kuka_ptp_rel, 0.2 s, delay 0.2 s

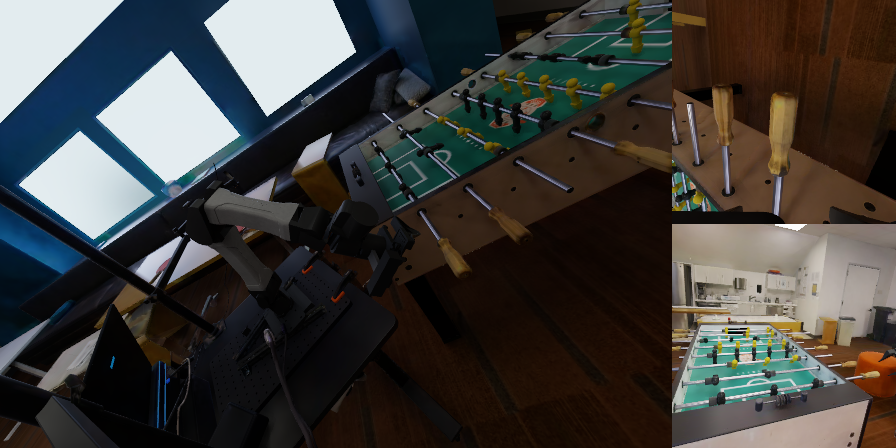R joints -54 101 66 -19 -15 68, 321 -294 165, 55 -30 -78, -70 35 -63, 74. Camera 87 -716 613, 24 82 -51, 68 -52 -52

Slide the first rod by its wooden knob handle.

PTP_REL {A1 0.18, A2 1.50, A3 0.28, A4 0.49, A5 0.02, A6 -0.37}
GRIP(74.0)
